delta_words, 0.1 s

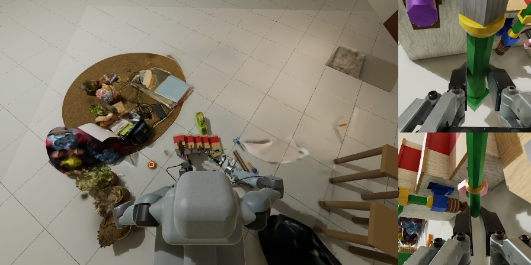R 111 1382 390, -73 35 59, 49 86 9, 10. L -59 1303 320, 13 64 76, 99 -15 -4, 20. Camera 1453, 2 91 41, 100 -2 0

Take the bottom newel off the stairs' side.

R away 5 tipaway 0 close 10 L right 0 close 20
